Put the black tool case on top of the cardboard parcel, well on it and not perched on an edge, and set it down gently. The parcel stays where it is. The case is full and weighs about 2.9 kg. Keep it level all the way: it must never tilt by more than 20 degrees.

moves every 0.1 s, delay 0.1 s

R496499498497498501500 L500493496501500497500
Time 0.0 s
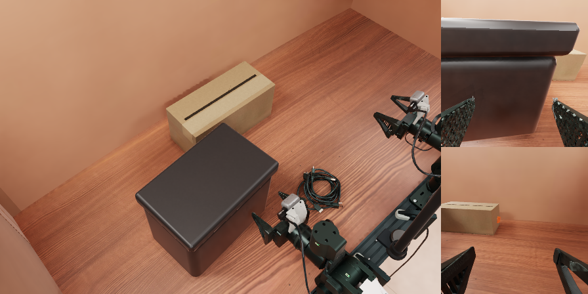C554 R620722449429501571571498571091 L529729370436510576577499564092

R492499497495496502500 L501486493502500494500
R486496494490493504500 L502470488506499491500
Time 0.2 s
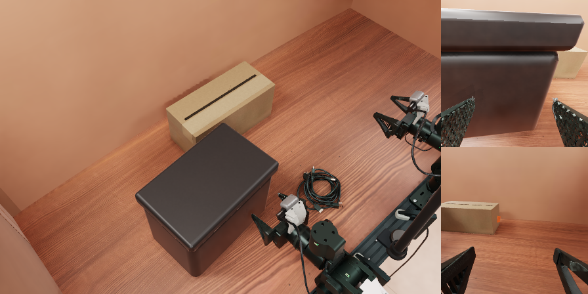C554 R619723450429502570570499571091 L529731369436515575576498565092

R481489490488491507500 L505449486511499491500
R475481487486489510500 L506439485515499490500
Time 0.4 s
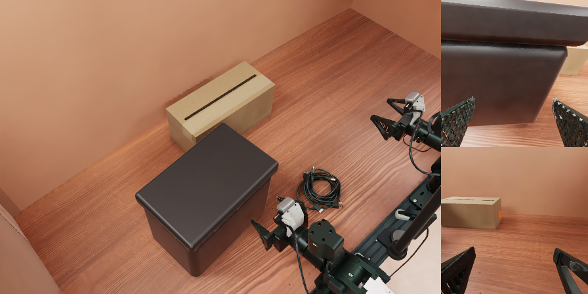C554 R617727449427509568569503573091 L529730367435520574574492567092

R472471487486488513500 L507439486517499489500
R479472490490491512500 L507453493514501492500
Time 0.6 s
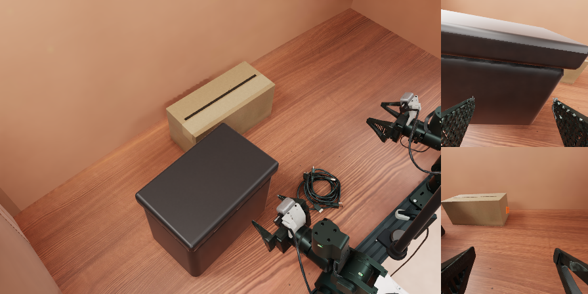C554 R613727447424513563564510576091 L528722363433519572570484569092

R478474490488491512500 L506454495515501492500
R474473488487490512500 L503453494516500491500
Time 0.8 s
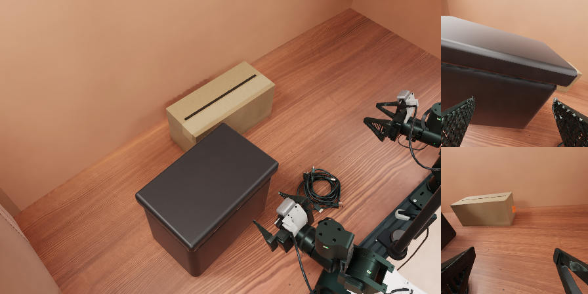C554 R610727446420515558560519577091 L528716361433518572567473569092

R476472490489491511500 L502456494514500493500
R476473490488492511500 L499454497515501494500
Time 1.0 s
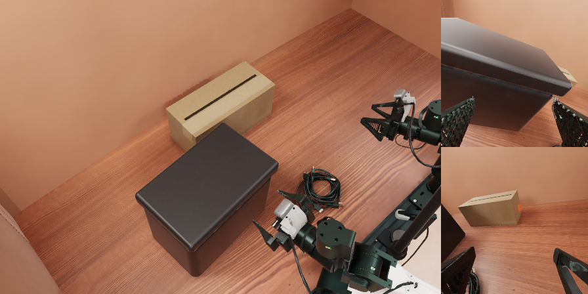C554 R607726445418517554557525578091 L527711359432517571564466569092

R475472489487492511500 L495453498516501494500
R474472489488492511500 L493453498515500495500
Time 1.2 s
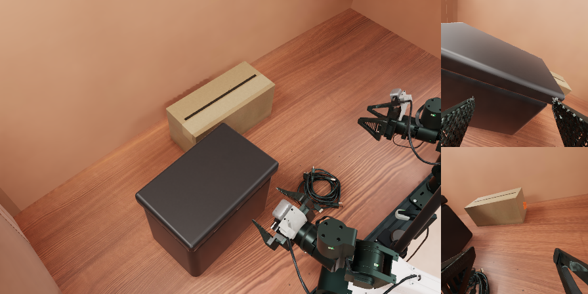C554 R603726443415520549553534578091 L525705358431515571560457568092

R474471490488492512500 L489452498515501496500
R473472489487492511500 L485452498515502496500
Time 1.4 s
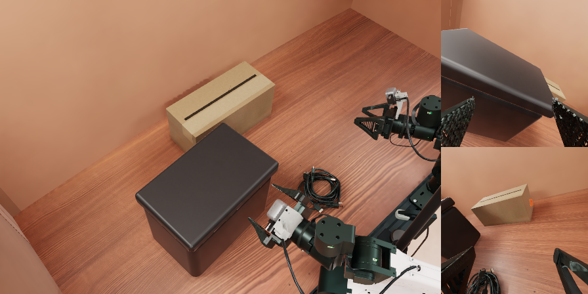C554 R599725442413520545549541577091 L522700357430512570557450565092

R472473489487491511500 L482452497514502496500
R470471488487491511500 L480456498513505495500
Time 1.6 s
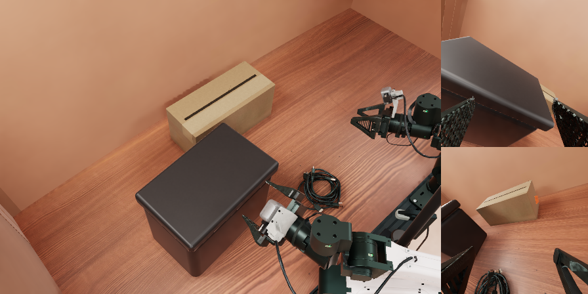C554 R595724440411522540546548575091 L517694356429510570554443562092

R469472487486491511500 L477457498513506495500
R469472487486491511500 L476459498512507495500
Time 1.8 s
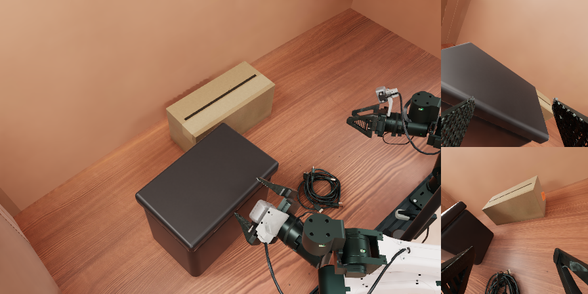C554 R592724439410523536543552574091 L513691355429508570552439560092

R469473487486492510500 L474464497511508495500
R468471487486492510500 L473466496511508496500
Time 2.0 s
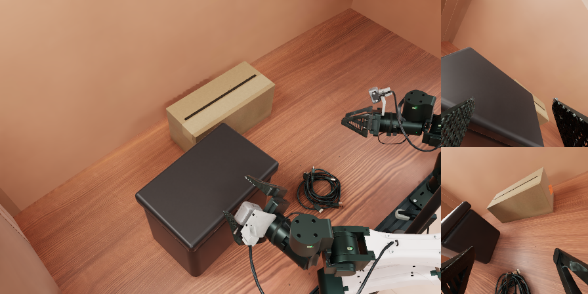C554 R587724437408524530539561570091 L506686353431507572550432553092

R467471486486492511500 L472468495510509496500
R467472486485492511500 L471473494510509495500
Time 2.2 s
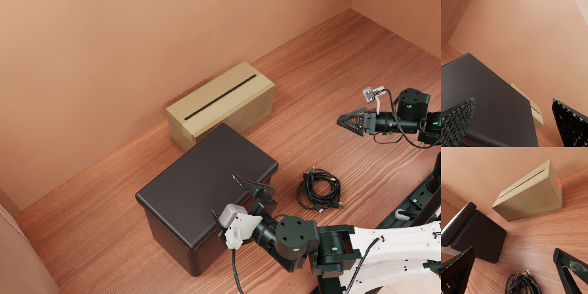C554 R583723436407524526536565567091 L501684352433506574548428550092

R466473485485492510500 L470476492510510495500
R466473486485492509500 L470478492510510494500
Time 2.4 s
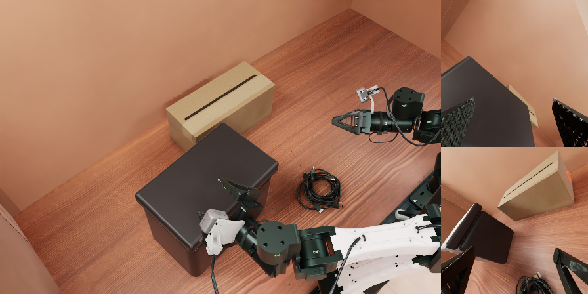C554 R579722434405524521532571563091 L494683350436505576546423544092

R465472485485491510500 L470482491510510493500
R465473485484491510500 L469486490510510493500
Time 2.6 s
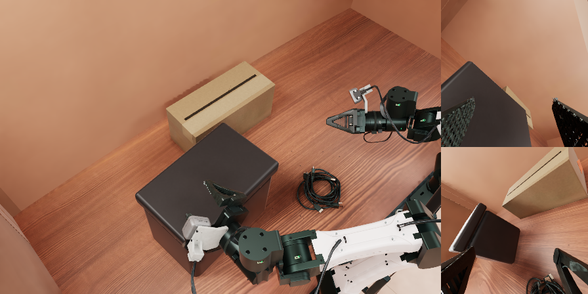C554 R573721432404523515527578557091 L485682348439504579543417536092

R466474484484491509500 L469489489509510493500
R465474483484491509500 L469494489510510491500
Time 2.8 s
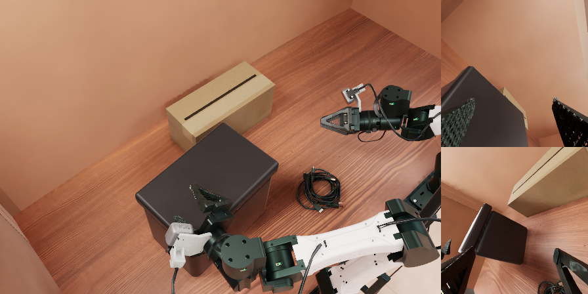C554 R569720430403522511524582552091 L481683346442502581541414532092

R464473483484491510500 L469497488510510491500
R466474484484492509500 L472498489509510490500
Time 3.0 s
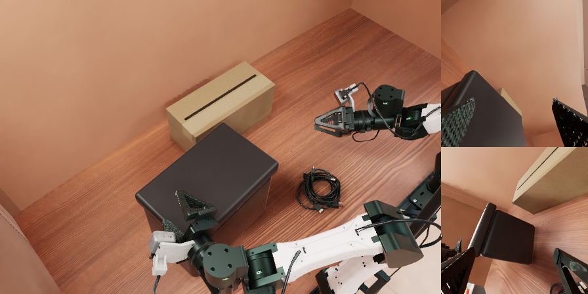C554 R564719428402520506520586547091 L474684344445501584538411526092

R467475484483491508500 L472504489509510488500
R466474483483491509500 L472506490509510489500
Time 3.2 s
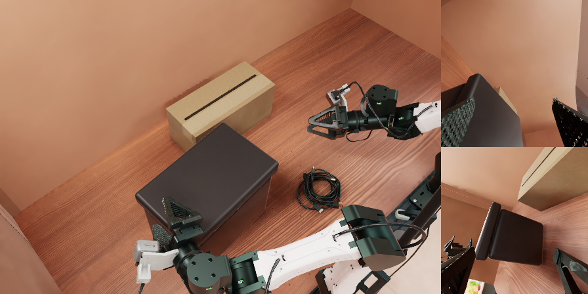C554 R558718426402518500517591538091 L467688342450499586532407518092

R468474485485492509500 L476507491508508489500
R468476483484491508500 L477514492508508486500
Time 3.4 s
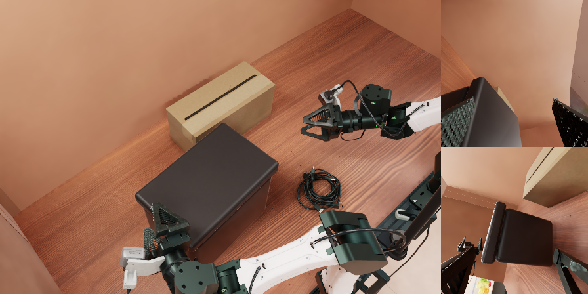C554 R554717424401515497513594533091 L464690341453498588529405514092

R467476483482491508500 L477516493508509486500
R470476484484491508500 L480513493507508488500
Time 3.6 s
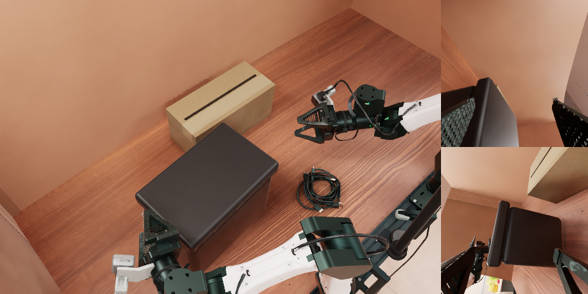C554 R550716422401512493510596525091 L460694340456497590523403508092

R470478482484491507500 L482519495507508485500
R469478482484491507500 L485519497506507485500
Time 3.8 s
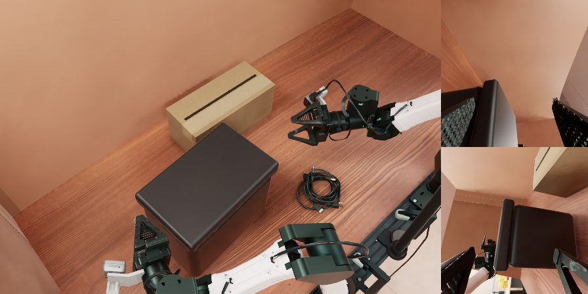C554 R546715421401509489507598517091 L456699339459496591517402504092

R472479483486491507500 L487516498505506487500
R476481483489493505500 L493511501503505490500
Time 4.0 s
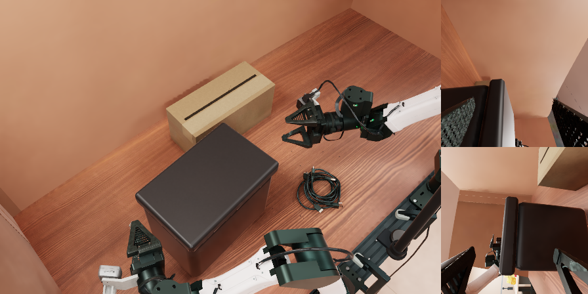C554 R541714418401506485505599510091 L454704339462497593509400500092

R479482482491494505500 L497505504502504494500
R480481482494495505500 L499501505501503497500
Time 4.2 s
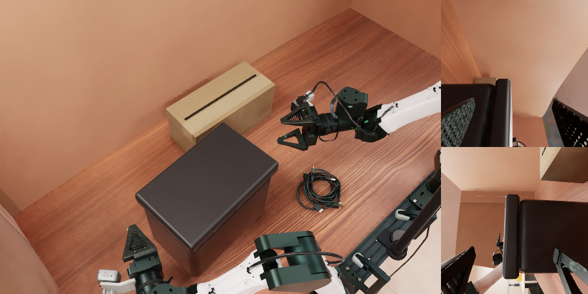C554 R538713416402504481504600503091 L454707339464497593501400497092

R482483486495496505500 L498502505501503498500
R484483489496497505500 L498504505501503499500
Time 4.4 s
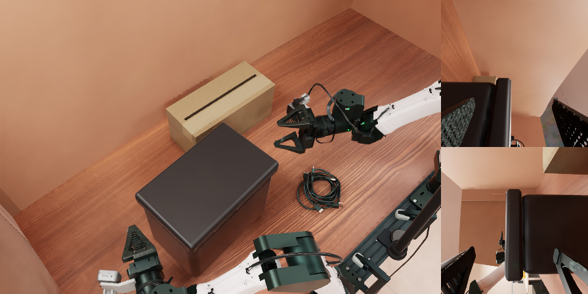C554 R536713414402504479504600501091 L454707339465497593500400497092

R486483491498498505500 L500503507
R487483491499498505500 L502502507
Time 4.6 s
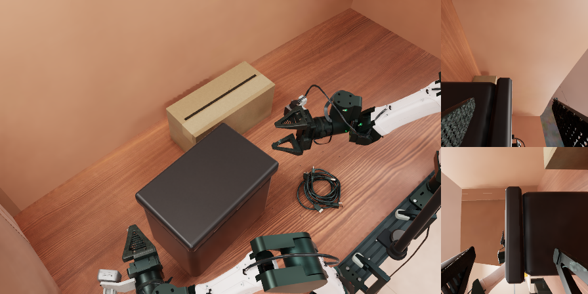C554 R534713412403503478504600499091 L454708340466497594499400496092

R487483490499499505500 L504500508
R487483490500499505500 L506500508
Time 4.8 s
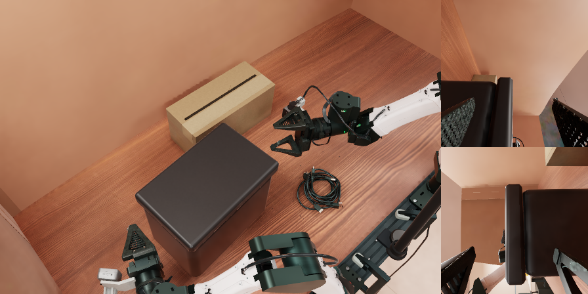C554 R533713411403503477503600499091 L454709341466497594498400496092

R488483492500500505500 L506498508
R490483496500500505500 L504495505
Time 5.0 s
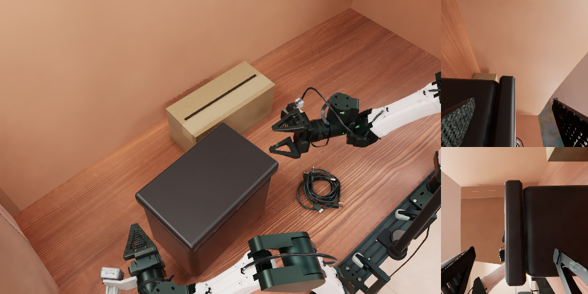C554 R532713410403503476503600498091 L455710342467497594496400495092

R492484498500501504500 L503491503499500503500
R492484499500500504500 L502490502499499504500
